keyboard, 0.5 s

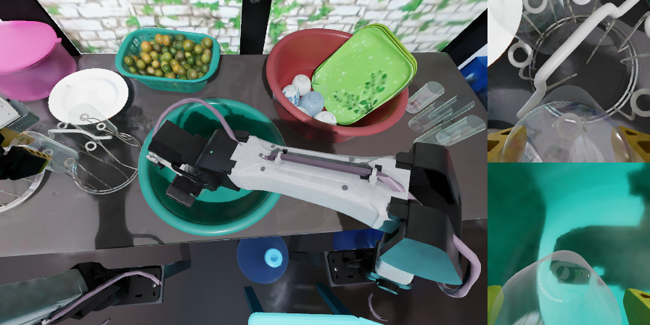R -116 485 168, -39 90 19, 43 -1 90, 85. L -418 387 189, 23 89 39, 76 9 -65, 58. Camera 570, 4 92 40, 100 -4 0

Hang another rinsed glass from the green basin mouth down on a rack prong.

L> a1 f14 w2 k2 x11
